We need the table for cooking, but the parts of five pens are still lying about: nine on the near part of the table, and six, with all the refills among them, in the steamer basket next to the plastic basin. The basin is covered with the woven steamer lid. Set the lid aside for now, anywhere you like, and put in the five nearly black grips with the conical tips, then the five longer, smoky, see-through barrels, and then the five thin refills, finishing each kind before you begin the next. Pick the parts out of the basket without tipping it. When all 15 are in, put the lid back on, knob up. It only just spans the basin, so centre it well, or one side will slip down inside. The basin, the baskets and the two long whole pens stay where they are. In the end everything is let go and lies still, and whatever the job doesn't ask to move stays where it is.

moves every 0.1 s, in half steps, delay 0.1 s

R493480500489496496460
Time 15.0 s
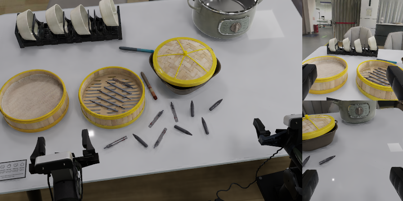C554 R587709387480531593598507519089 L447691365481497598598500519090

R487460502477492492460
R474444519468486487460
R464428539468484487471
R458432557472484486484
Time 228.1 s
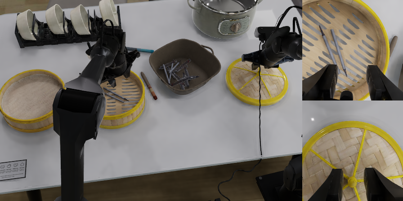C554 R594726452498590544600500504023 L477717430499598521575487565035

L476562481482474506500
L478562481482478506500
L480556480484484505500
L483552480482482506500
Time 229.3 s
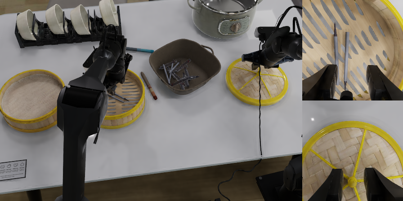C554 R594726452498590544600500504023 L474726431494599515553491584035

L488528477485500506500
L490524480486500505500
L494516485491500504500
L496510491494500502500
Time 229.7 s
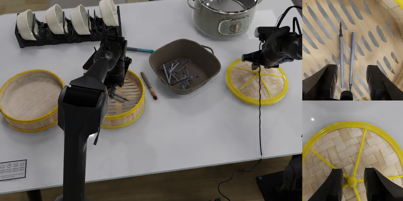C554 R594726452498590544600500504023 L473729429492599510553496585035

L498504494
L499504496
L499502496
L499502496
hold
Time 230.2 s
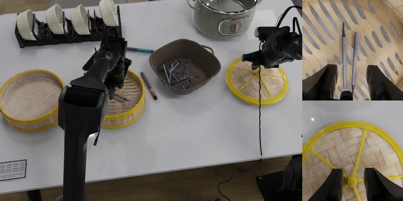C554 R594726452498590544600500504023 L472729428491599509553497585035

hold
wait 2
L500506497
L501512494496500501500
L502510496
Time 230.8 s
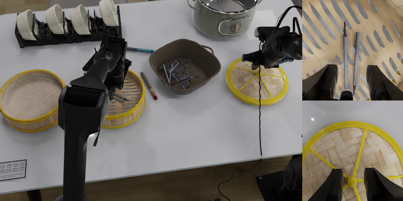C554 R594726452498590544600500504023 L472730427491599508553498585035

L502512499
L502514499496500501500
L503514500
L503514500
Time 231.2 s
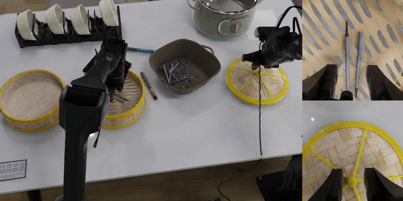C554 R594726452498590544600500504023 L472732427490599506553500585035

L503512500
L504506502
L502504503
L502504503
L502504503
L502504503
L502504503
L502504503
L502504503
L502502503
L504502502
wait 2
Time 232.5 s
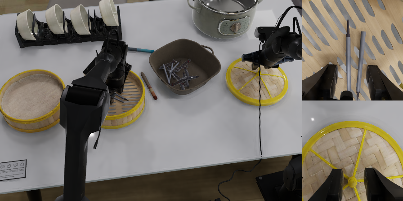C554 R594726452498590544600500504023 L472734427490599505553501585035

hold
hold
L500502500497500500465
L500502500497500500465
L498502497497500500479
